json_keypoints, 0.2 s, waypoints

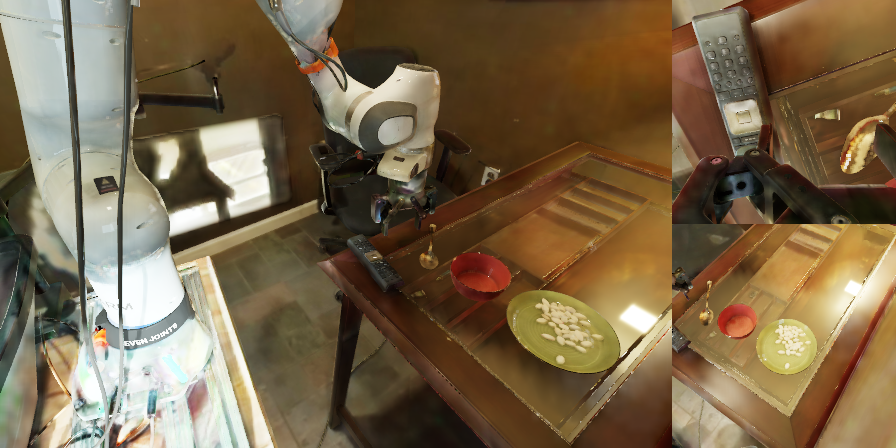R 504 34 84, -1 0 -100, 97 -23 -1, 71. Camera 100 -485 577, 34 73 -59, 89 -45 -3
{"arm": {"points": [505.2, 33.3, 203.7, 460.2, 44.1, 84.0, 548.8, 23.2, 83.4]}}

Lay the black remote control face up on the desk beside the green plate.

{"arm": {"points": [475.0, 44.0, 213.1, 426.4, 50.7, 93.4, 522.0, 37.8, 92.8]}}
